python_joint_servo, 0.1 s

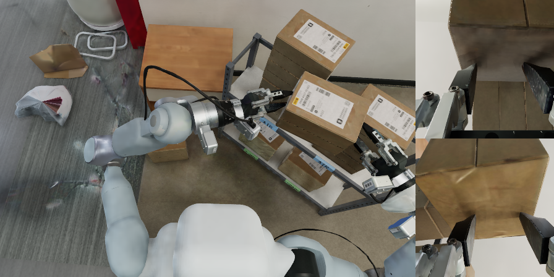R joints -85 31 122 124 32 2 -73, 309 -337 887, 86 51 -5, 8 -5 99, 47. L joints -13 -66 6 -118 1 17 55, 387 -168 887, 29 -95 -8, -11 5 -99, 47. Camera 46 26 1519, 34 0 -94, 3 -100 1
right.servo_j([-1.477, 0.541, 2.138, 2.166, 0.561, 0.041, -1.280])
right.gripper.move(0.047)
left.servo_j([-0.221, -1.153, 0.105, -2.061, 0.025, 0.295, 0.951])
left.gripper.move(0.047)

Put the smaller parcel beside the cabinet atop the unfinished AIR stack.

right.servo_j([-1.522, 0.508, 2.247, 2.083, 0.514, 0.038, -1.340])
left.servo_j([-0.325, -1.321, 0.209, -1.940, 0.081, 0.322, 0.920])
left.gripper.move(0.046)
